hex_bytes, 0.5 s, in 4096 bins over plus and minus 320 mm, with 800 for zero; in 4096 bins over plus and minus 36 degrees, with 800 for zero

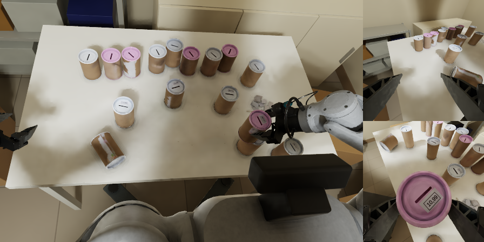R 340 676 357, -51 82 25, 45 0 89, 70. L -358 678 319, 33 58 74, 92 -1 -40, 83. Camera 856, 12 88 46, 99 -14 0

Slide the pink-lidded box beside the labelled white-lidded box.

AB764CA038107FB7F7480800800800800800800000
